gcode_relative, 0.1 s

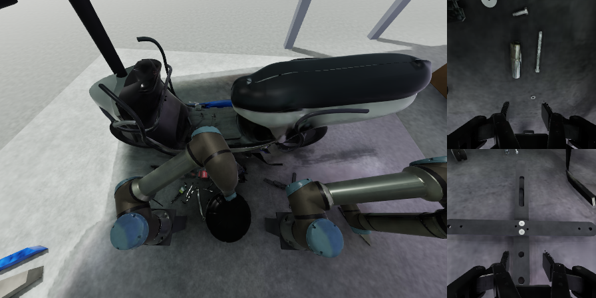R 239 -624 61, 21 57 -79, 95 -32 3, 53. L 338 -165 102, -4 -48 -87, 99 -16 4, 51. Camera 65 1 1120, 46 2 -89, 3 -100 -1

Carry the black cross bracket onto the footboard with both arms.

T1 G91 G1 X0.0 Y0.0 Z0.0 A0.0 B0.0 C0.0 S52.2
T2 G91 G1 X-9.9 Y-24.0 Z7.8 A-1.5 B-0.1 C-0.3 S52.2
